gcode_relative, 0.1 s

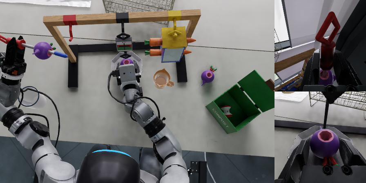R 403 27 58, 90 22 -37, 24 -97 1, 48. L 357 312 287, 73 -29 62, -57 24 79, 18. Camera 86 -43 927, 24 2 -97, 10 -100 0

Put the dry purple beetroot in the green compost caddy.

T1 G91 G1 X-1.1 Y0.1 Z6.4 A0.0 B0.0 C0.0 S3.4
T2 G91 G1 X0.0 Y0.0 Z0.0 A0.0 B0.0 C0.0 S0.6
